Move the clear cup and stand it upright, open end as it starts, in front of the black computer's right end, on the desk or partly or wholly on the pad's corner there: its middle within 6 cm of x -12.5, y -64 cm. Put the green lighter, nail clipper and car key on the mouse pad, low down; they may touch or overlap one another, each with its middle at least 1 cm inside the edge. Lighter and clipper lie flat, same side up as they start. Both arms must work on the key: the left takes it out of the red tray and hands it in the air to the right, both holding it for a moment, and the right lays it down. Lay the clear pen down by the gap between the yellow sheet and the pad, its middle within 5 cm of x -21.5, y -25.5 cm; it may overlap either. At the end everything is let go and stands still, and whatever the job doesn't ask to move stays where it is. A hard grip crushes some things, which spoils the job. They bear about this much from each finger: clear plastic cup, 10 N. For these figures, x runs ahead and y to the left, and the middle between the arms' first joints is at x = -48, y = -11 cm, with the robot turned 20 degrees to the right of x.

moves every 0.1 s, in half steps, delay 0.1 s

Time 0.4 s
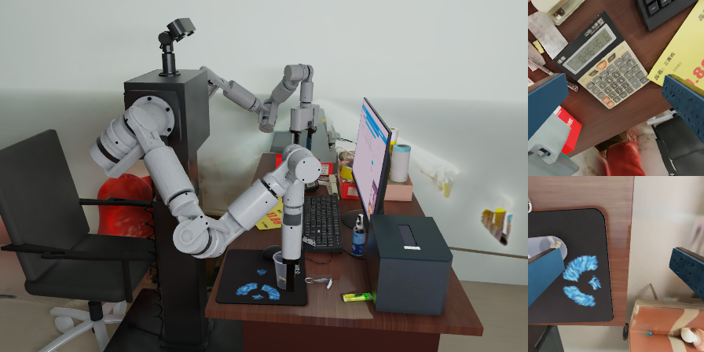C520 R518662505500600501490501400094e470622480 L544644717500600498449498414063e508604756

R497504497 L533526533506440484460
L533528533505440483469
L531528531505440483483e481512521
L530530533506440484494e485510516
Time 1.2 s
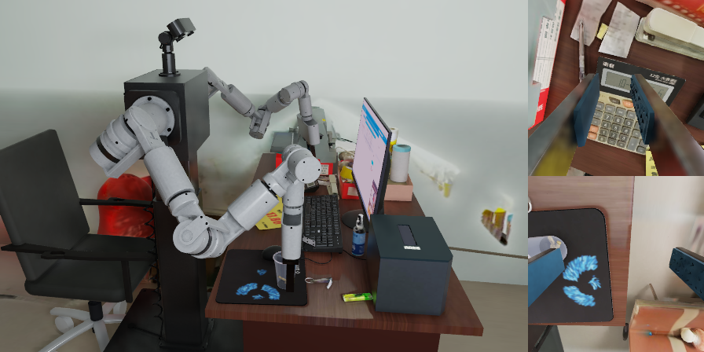C520 R517662505500600501490501400094e470622480 L556657731519597517536510407027e501614760

L516546550514444475500
L503554557519454474500
L490560561523462475500
L485550549520478481500
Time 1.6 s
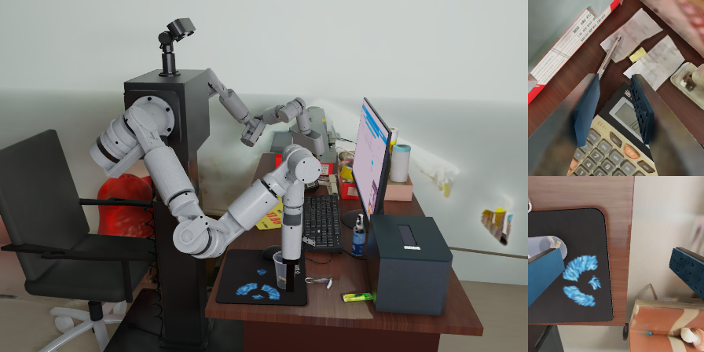C520 R517662505500600501490501400094e470622480 L557669743526588539569511429026e495622759

L485536537516490485500
L492516520508494494500
L500502506
L503496500
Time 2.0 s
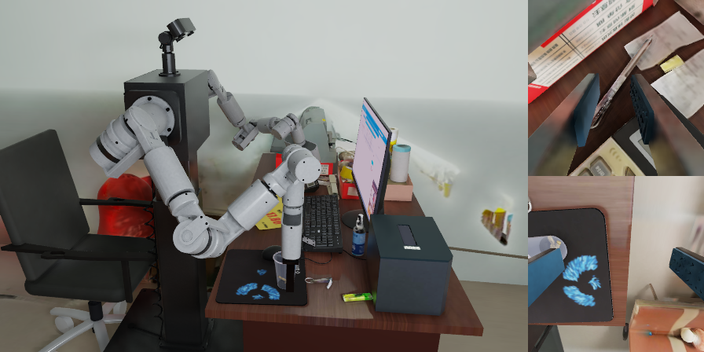C520 R517662505500600501490501400094e470622480 L555675748529584547573513433026e490627760

L503496500
L503496500
L503496500
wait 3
L499516504498498493500
L498534509497496489500
L496538510498498490500
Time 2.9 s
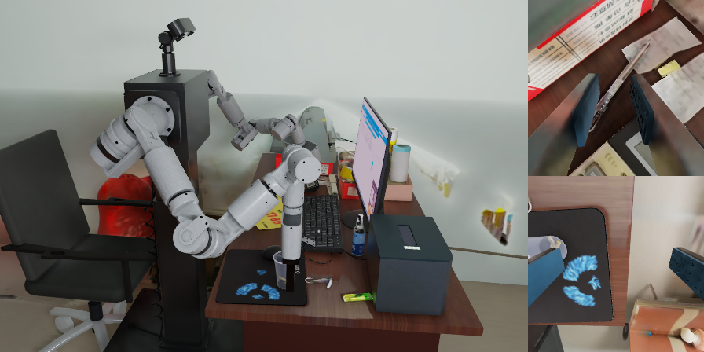C520 R517662505500600501490501400094e470622480 L555678748532583546575508434026e488628761

L499534507498498490500
L499526504498498493500
L499520501501500496500
L499510501501500499473
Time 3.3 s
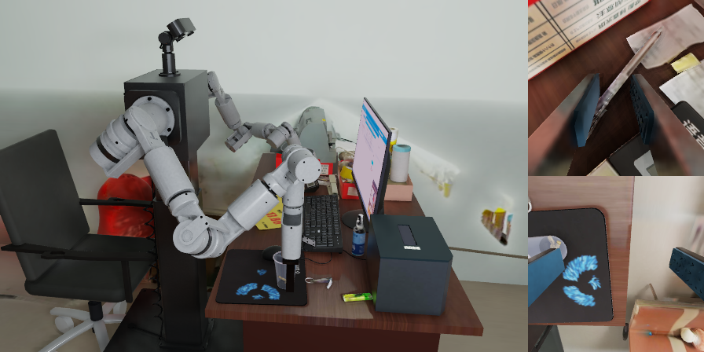C520 R517662505500600501490501400094e470622480 L555683749536581546575503434026e483631763

L499504501500500500473
L500500500500500500485
L500500500500500500492
L500500500500500500492
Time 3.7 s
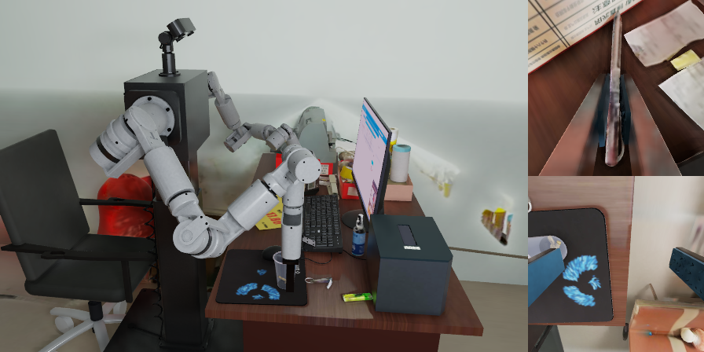C520 R517662505500600501490501400094e470622480 L555684748537581545575503434008e483631763

L500500500500500500492
L500486497499500507493
L500472494496500516493
L502460489495498517493
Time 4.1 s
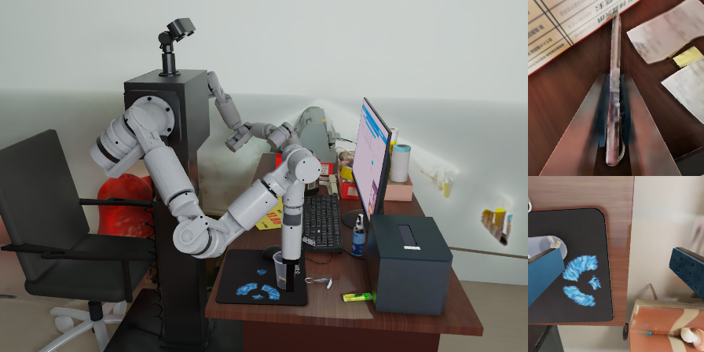C520 R517662505500600501490501400094e470622480 L554681749531584544575507434008e486630761

L502456483494498516493
L505458480492500512493
L503462479492500509493
L502478489e515496484
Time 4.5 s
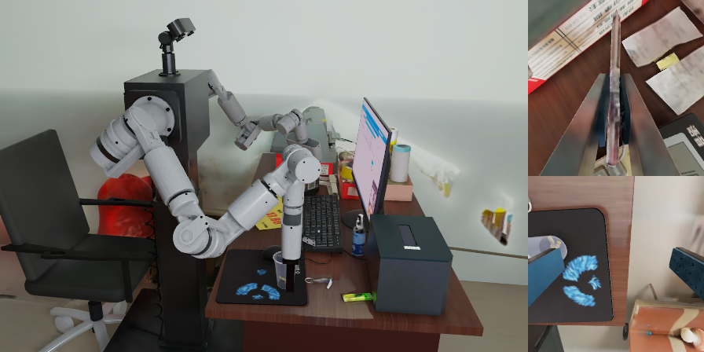C520 R517662505500600501490501400094e470622480 L555672745522589541575511435008e492626758

L501494499e504504490
hold
hold
hold
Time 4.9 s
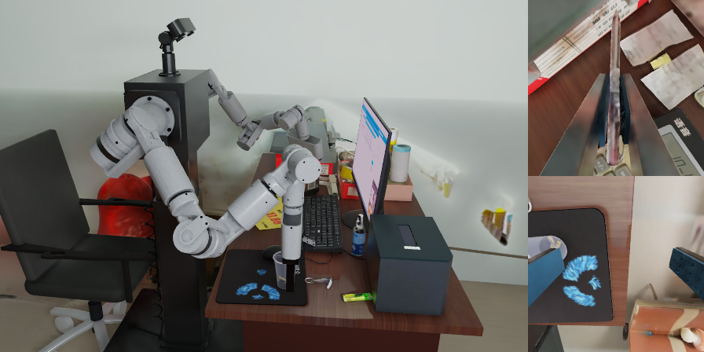C520 R517662505500600501490501400094e470622480 L555671745522589540575511434008e495625756

hold
L500488473497510503493
L501476449493520507493
L498468431491528510493
L498462419488534513493
L491466403489542515493
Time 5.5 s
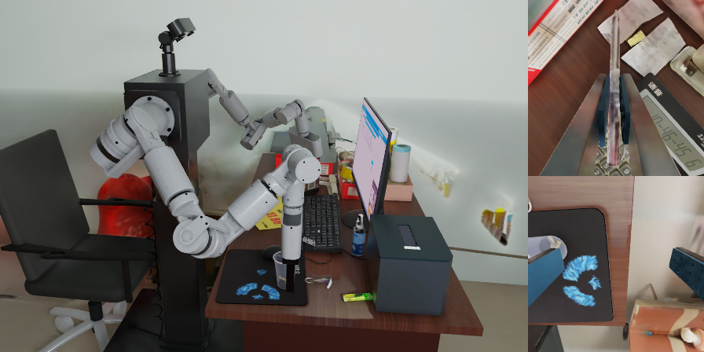C520 R517662505500600501490501400094e470622480 L554665731521593529559512420008e499623752

L484470390489548515493
L473482378489554515493
L466490371491558516493e533478455
L460494369492560515493e535470462
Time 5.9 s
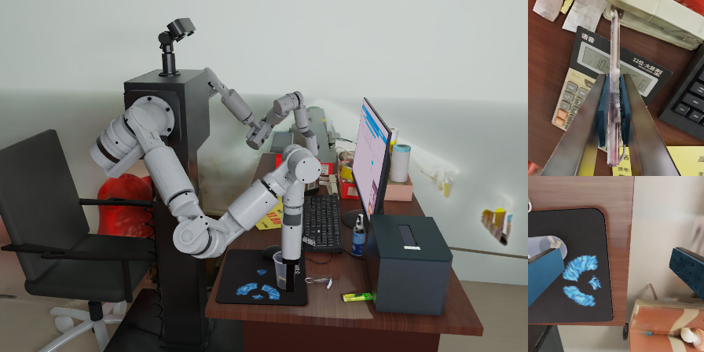C520 R517662505500600501490501400094e470622480 L547661701517598513514510402008e507619741

L460494372492560512493
L458498372491562510493
L455502372489562509493
L452506378487562505493
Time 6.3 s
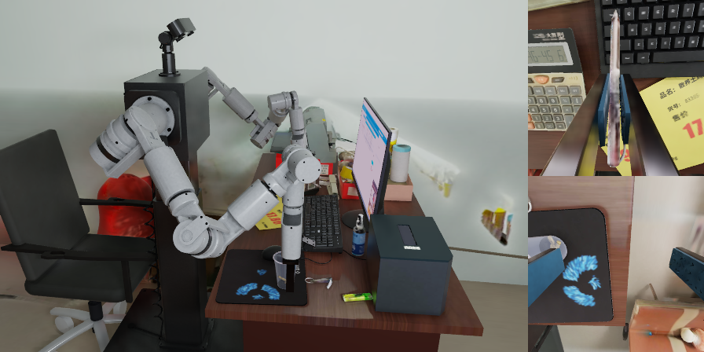C520 R517662505500600501490501400094e470622480 L539661676513599499472503404008e511617732

L449508381485564502493
L447514383484564499493e491524454
L445516388483562495493e488524459
L444520395481562494493
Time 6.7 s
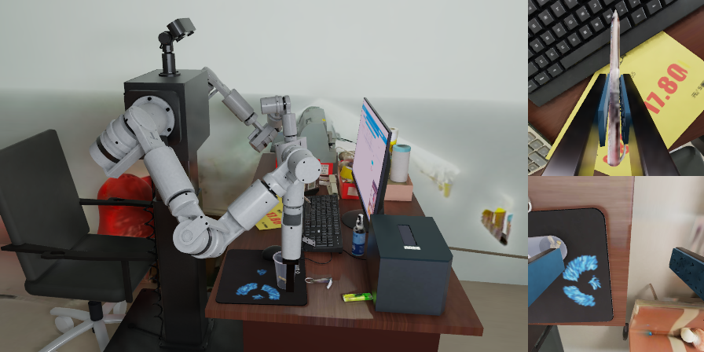C520 R517662505500600501490501400094e470622480 L528663650509598482429493430008e511620723

L443522399480562492493e489518485
L443524402478560491493e467552467
L442526403477558493493
L441526405477560493493
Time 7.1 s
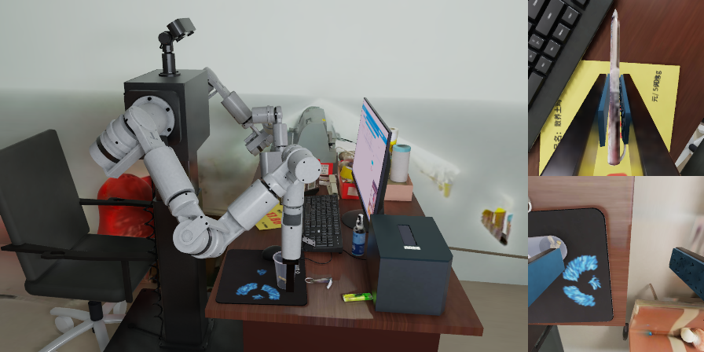C520 R517662505500600501490501400094e470622480 L516668629502593463404491473008e507625718

L441526405478560491493e461546459
L444526408478556491493e454550450
L444526408478554494493
L460538437486538495493
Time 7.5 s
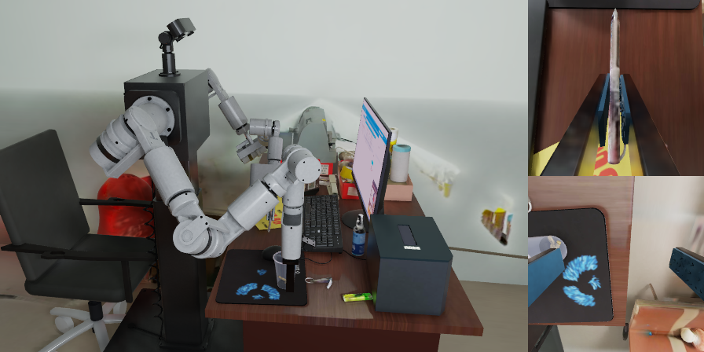C520 R517662505500600501490501400094e470622480 L504674608489586450402498519008e499633711

L476550464491520498493e455540475
L489544485496510499493e448546477
L494532495
L499516499501500501521
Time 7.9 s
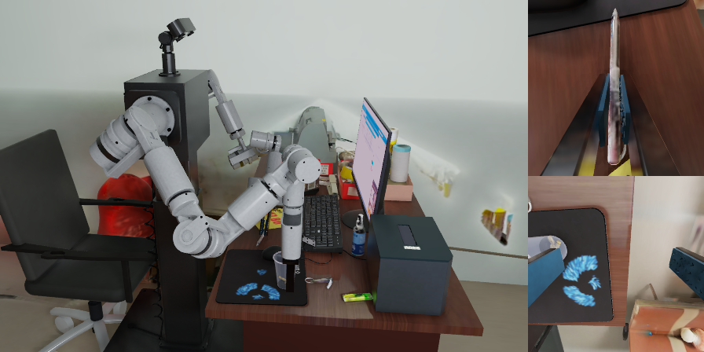C520 R517662505500600501490501400094e470622480 L500683604485584448404500529008e493639706

L500502500501500501521e490508493
L500500500500500500513e490508496
hold
hold
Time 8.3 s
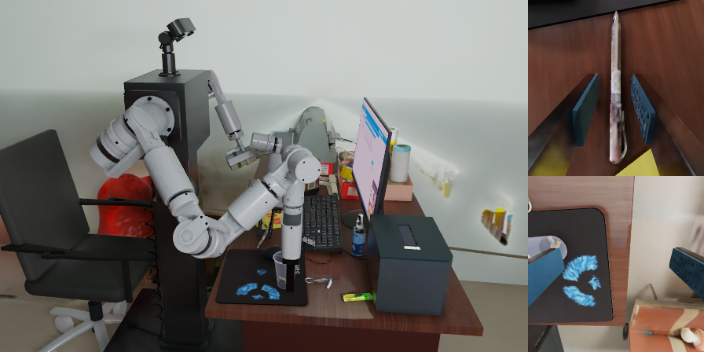C520 R517662505500600501490501400094e470622480 L501683603484584448404500529028e492639705

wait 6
L502472504500496500500
L503446508501494501500
L520456540514474502500e495500482
L536472571526454505500e488506481
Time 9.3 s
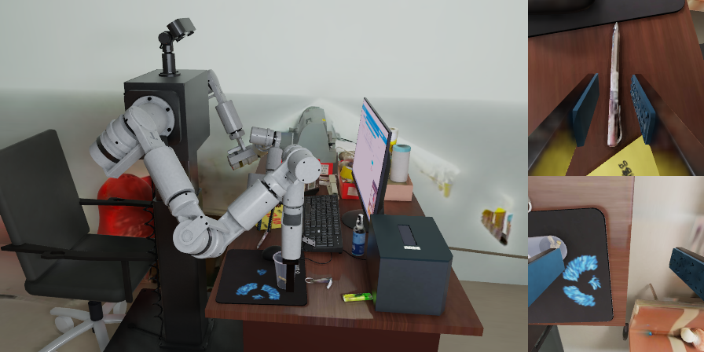C520 R517662505500600501490501400094e470622480 L503676608489586451402497518028e493638704

L538484583529448507472
L541488586530446506472
L542490587530446506483
L542490587529446507500
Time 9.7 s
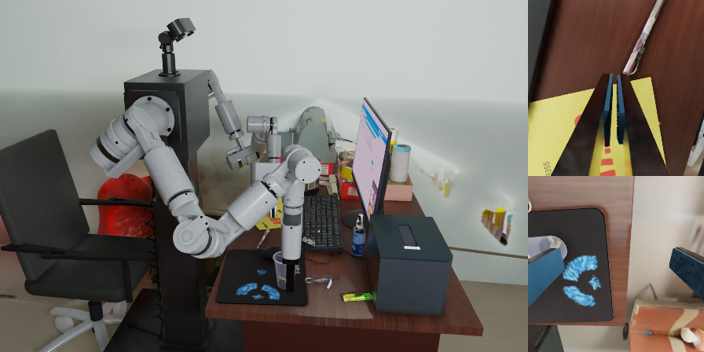C520 R517662505500600501490501400094e470622480 L511673627500595470404492475000e493638702

L541492589526444507500
L541494589523442507500
L542498587519440506500
L541498586516440506500
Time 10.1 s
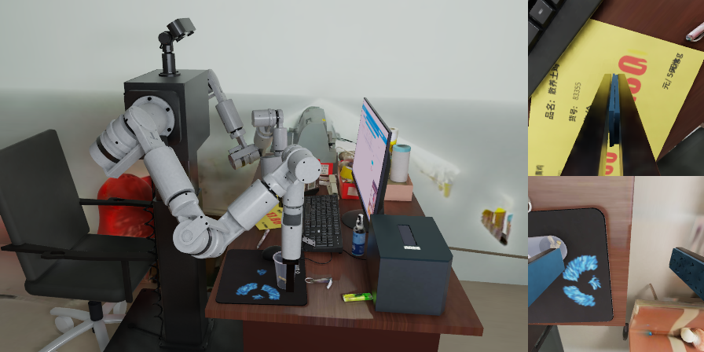C520 R517662505500600501490501400094e470622480 L520672646504599488425495434000e495636702

L539502587513438507500e520490537
L539504587510436507500e522490550
L541506589506438505500
L539508585503438503500
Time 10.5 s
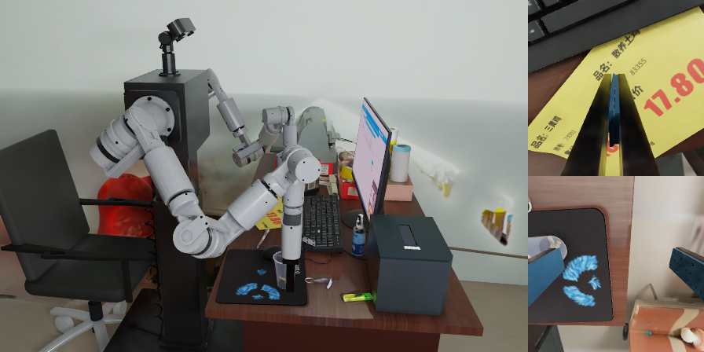C520 R517662505500600501490501400094e470622480 L529672665502600497466498406000e497635709

L539510585502436504500
L538512583502436504500e504498552
L536512579501440501500e505496554
L536512576501446501500
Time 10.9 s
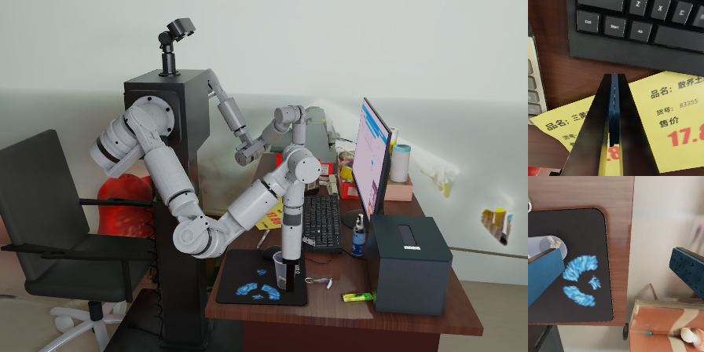C520 R517662505500600501490501400094e470622480 L537675683500600500514500401000e496636717

L528526555500466503500
L522538539499484501500
L514526532500492500500
L508512529
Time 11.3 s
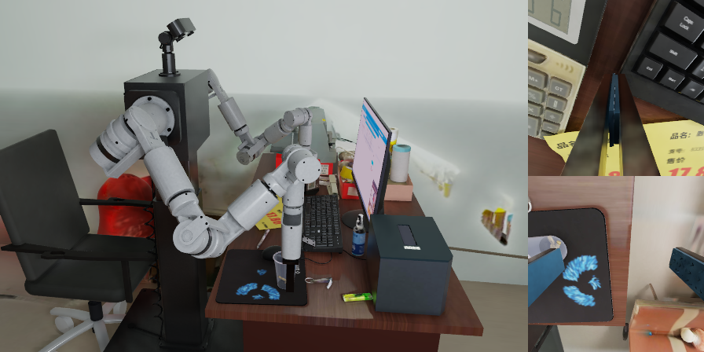C520 R517662505500600501490501400094e470622480 L542681693499600500531500405000e496636724

L508504527e503494532
L507500525e503492532
L505500527
L507500525
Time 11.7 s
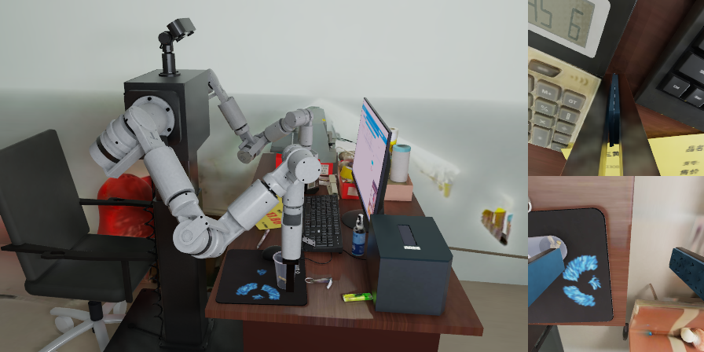C520 R517662505500600501490501400094e470622480 L544682699499600500531500405000e495636729

L503500514
hold
hold
hold
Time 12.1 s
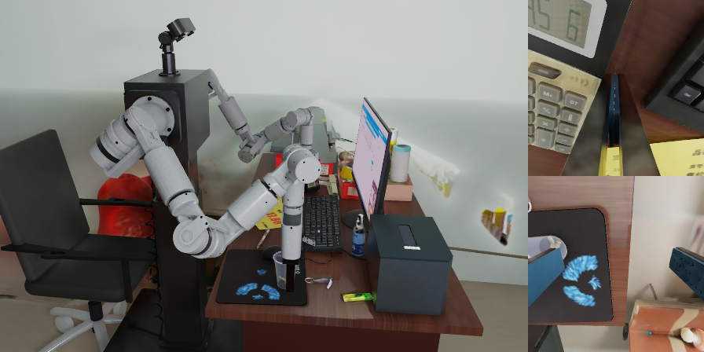C520 R517662505500600501490501400094e470622480 L544682701499600500532500405000e496634730

L501474493500496500500
L501448487500492500500
L515432492499470499500
L528424502497450500500
L543440509492444500540e535460494
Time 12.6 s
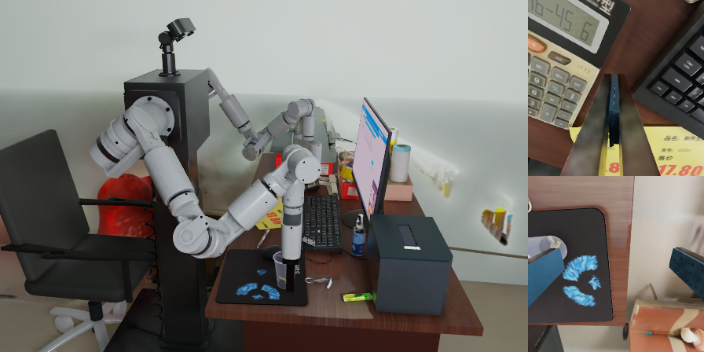C520 R517662505500600501490501400094e470622480 L547668700499600499552499415000e501630727

L550460516487442499540e525466512
L552472523484440499530
L552478523484440499517
L553480525484442499500
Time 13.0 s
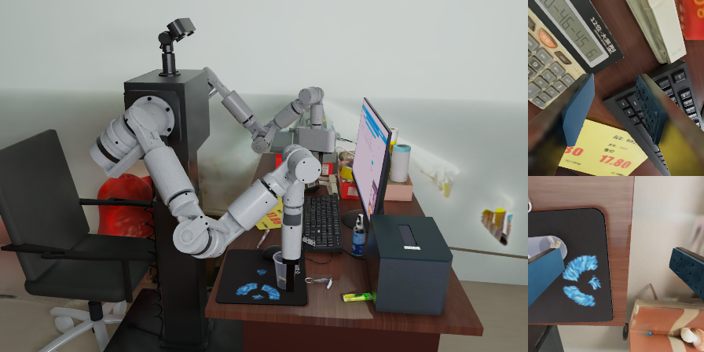C520 R517662505500600501490501400094e470622480 L558662704502599488585493448039e506624726

L555480523483442498500
L558482523484440499500
L562486524483440501500e512478511
L572494522484444499500e515474511
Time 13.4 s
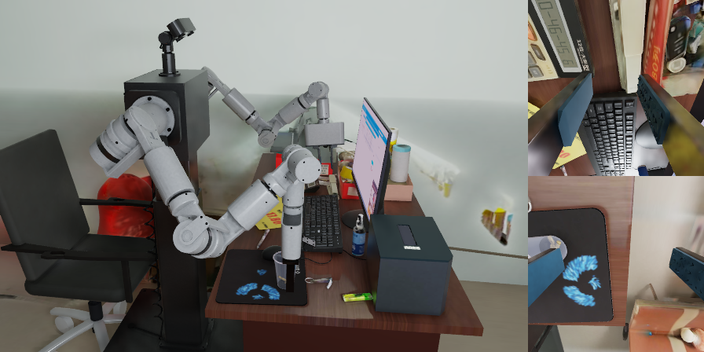C520 R517662505500600501490501400094e470622480 L573658710511597478599489499039e509618726

L580504522489448498500
L581518512493462499500
L578530504497476500500
L555540496500486503500
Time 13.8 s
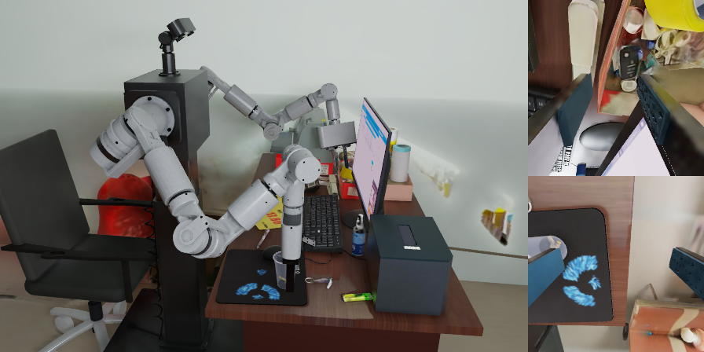C520 R517662505500600501490501400094e470622480 L589664712517596477596489525039e513612727

L535548491499492507500
L514546488498496509500
L499536486498500509500
L498520490
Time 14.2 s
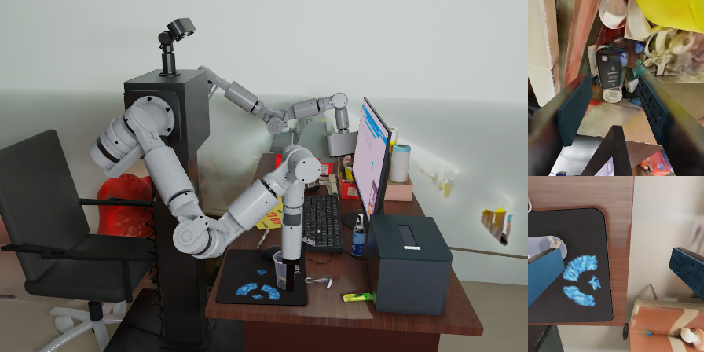C520 R517662505500600501490501400094e470622480 L592672710512597477596495528039e515607725

hold
hold
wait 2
L506516500500504497500
L510532498501510496500
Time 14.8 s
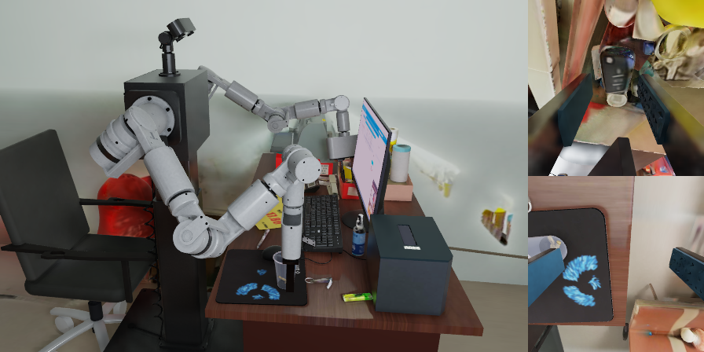C520 R517662505500600501490501400094e470622480 L593673710512596476596494526039e516606725

L508528497501508499500
L504522496
L503520494
L503520494
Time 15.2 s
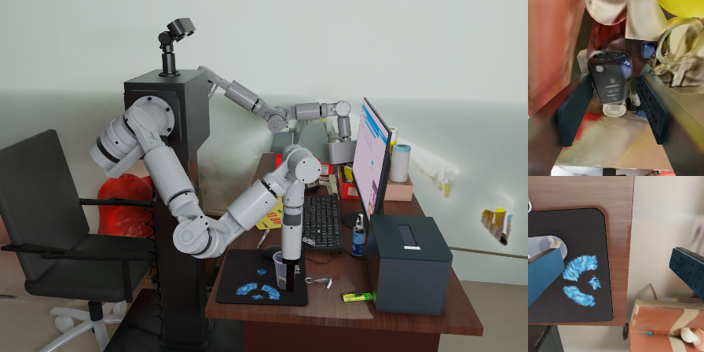C520 R517662505500600501490501400094e470622480 L594680709512596476597494523039e516605725

L503512497500500500492
L500502500500500500492
L500500500500500500484
L500502500500500500484
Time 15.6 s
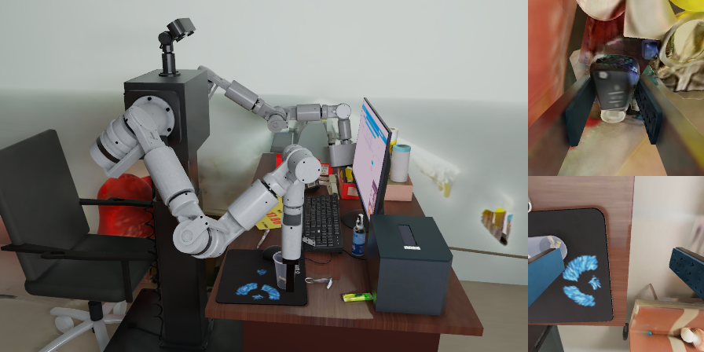C520 R517662505500600501490501400094e470622480 L594681709512596476597493523032e517605724

L500500500500500500484
L499500499500500500492
L500500500500500500492
L503486506500500497492
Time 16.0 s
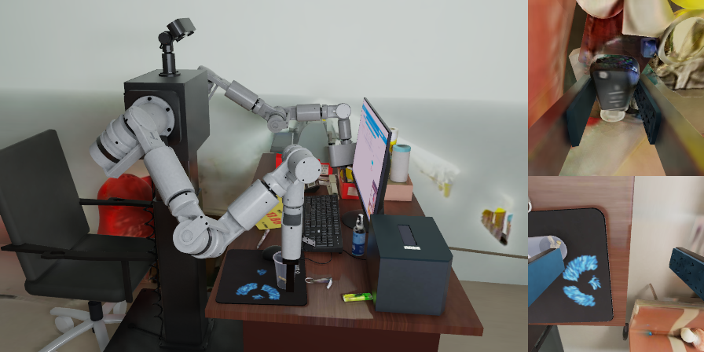C520 R517662505500600501490501400094e470622480 L595680708513596476597493523032e516605725

L503472511
L505466515501504496490
L505462518501510496490
L504460522501520496490
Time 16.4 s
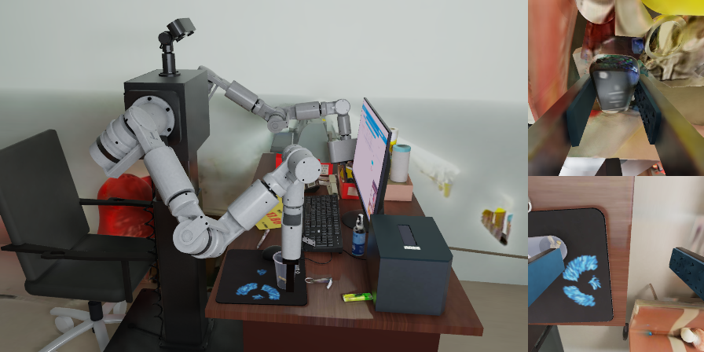C520 R517662505500600501490501400094e470622480 L595674711514596476598490519032e517604726

L505458524501528493490
L504466520500522494490
L502476515500516497490
L502488507501508499490
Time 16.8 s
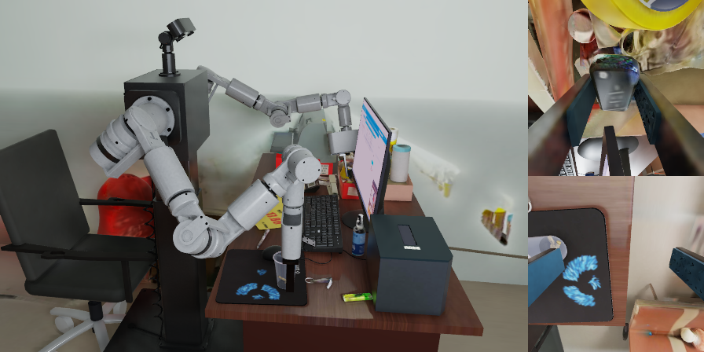C520 R517662505500600501490501400094e470622480 L596667715513596474599487501032e518600730

L501496501
hold
hold
L482480502499502499490
L462458506500506497490
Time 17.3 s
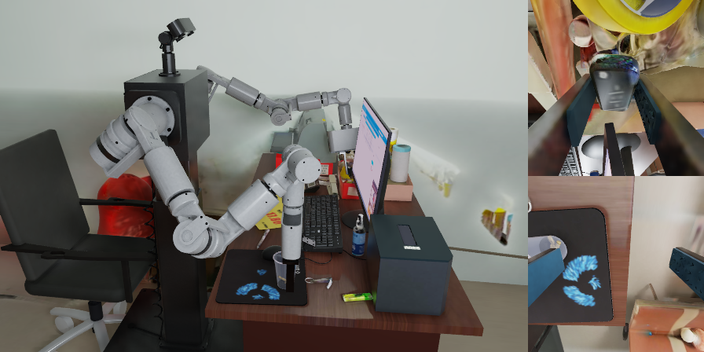C520 R517662505500600501490501400094e470621479 L595664715514595473599485500032e517602730

L429460492
Re496478475 L398468475500502500490
Re496472469 L393488442499504501490
L401498415497506503490
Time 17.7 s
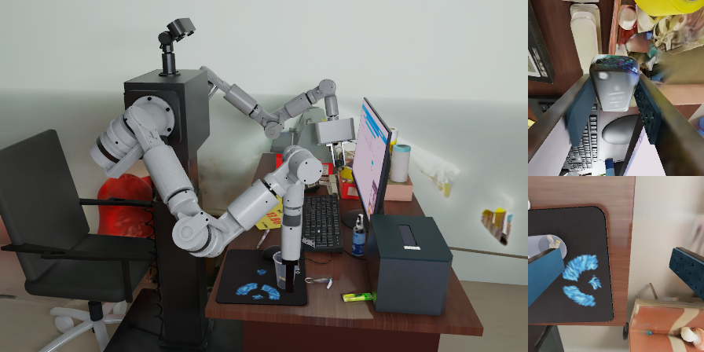C520 R518662505500600501491501400094e471620478 L576656710514595473599485498032e510616727

R518490519501512501460 L417502395497508506490
R537480539504522504460 L432506381497510506490
R550472570507534504466e556462540 L438504378497510506490
R556468592509546505480e560458555 L438504381497508506490e480520441
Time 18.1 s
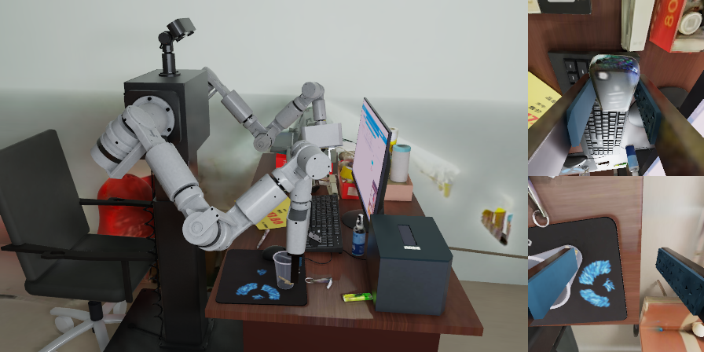C520 R524659513497600504473504404057e477617485 L560657685508595471599489492032e504625712

R549466607510552507492 L439504380497508506490e481518450
R536470614510558507500 L439506380497510506490
R528472618510558507500 L439504380496510504490
R521476617512556508500e527486565 L437502380497510506490
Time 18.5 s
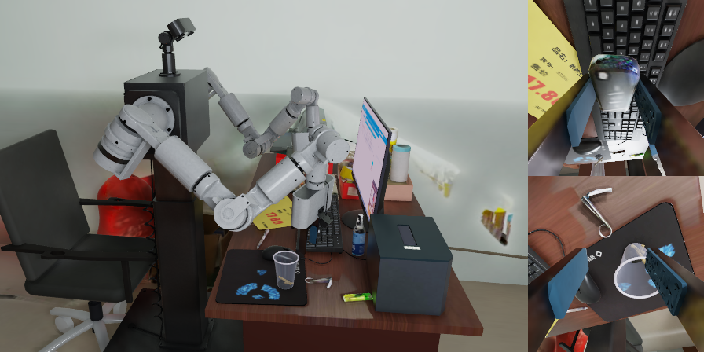C520 R532651541495599517430508429050e487613505 L546658655502595468599493485032e500628698

R512478617510556507500e517490559 L438502378496510507490e488500459
R508480616510558507500 L439504380496508507490e493498472
R504482617510558507500 L440504385497510506490
R498484618510558507500 L440502382496510504490
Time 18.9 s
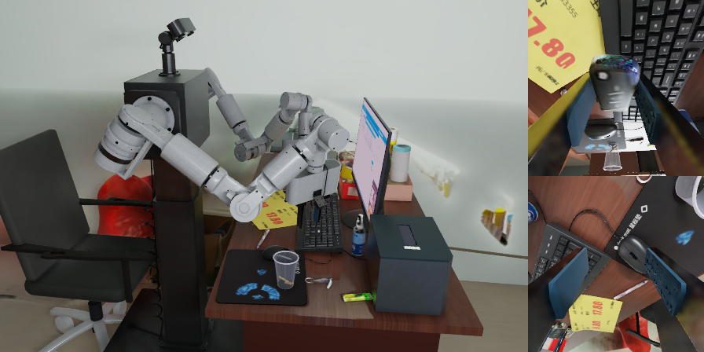C520 R533647564497597525407507463050e489614520 L534658633495594467598498479032e497628689

R487488618512558505500 L449502402497506503490
R478492618510556507500 L460502423499506504490e514484494
R465498609509550505500e476522556 L475502450e520484508
R455502603507546504500e471526544 L488500475
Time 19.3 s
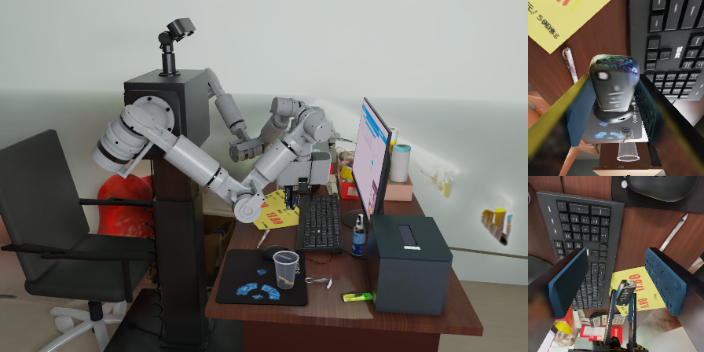C520 R528645588505594533400503508050e485619537 L524659615491593465597500476032e496625683

R459506574506532503500 L491500481
R465506550503520500500 L491500481499502501490e516488512
R481506523501508499500 L494500489e519490518
R496504507e507498477
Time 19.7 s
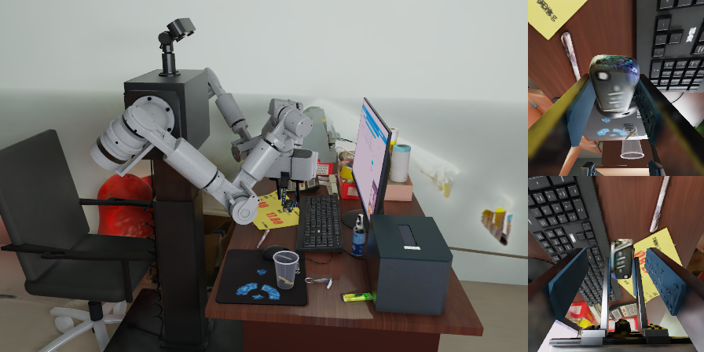C520 R520646600509593536403499525050e480623545 L523659612490593465597500475032e498624684

Re513494474
hold
hold
hold
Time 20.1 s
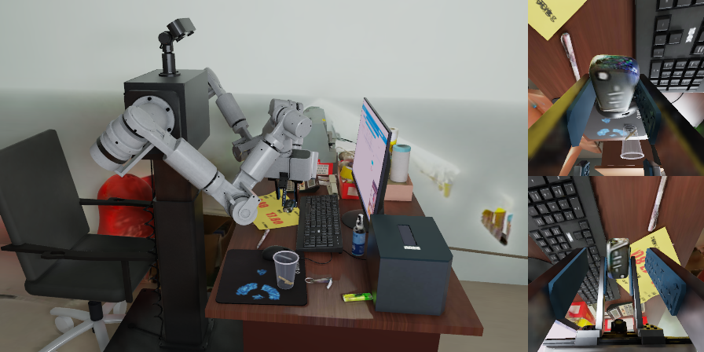C520 R520646600509593535403500525050e480623543 L523659612490593465597501475032e499624684

hold
hold
hold
hold
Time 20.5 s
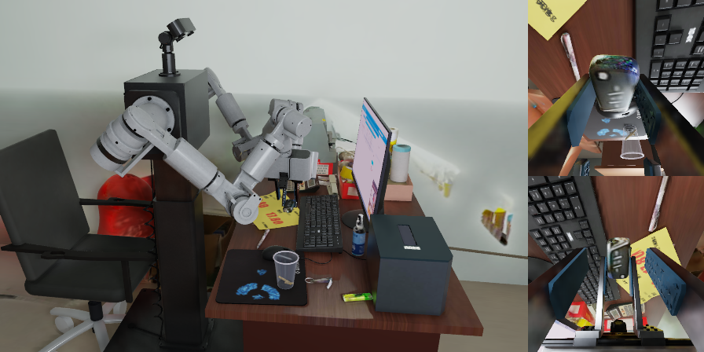C520 R520647600509593535403500525050e480624542 L523659612490593465597501475032e499624684

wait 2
R500516508
R501534517
R499540518
R499540518e494512486
